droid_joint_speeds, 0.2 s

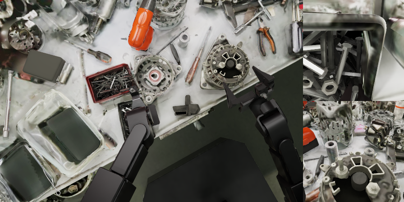R joints 1 4 -2 -114 -4 -1 42, 448 -227 187, 95 -1 -32, -1 -100 0, 99. L joints 60 -19 -88 72 86 39 -65, 481 85 43, -3 -9 -100, -22 -97 9, 5. Camera 455 74 1212, 6 -3 -100, -48 -88 0

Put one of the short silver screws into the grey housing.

[0.00, 0.00, 0.00, 0.00, 0.00, 0.00, 0.00, 0.01, 0.30, -0.04, 0.01, 0.33, 0.00, 0.19, -0.26, 1.00]
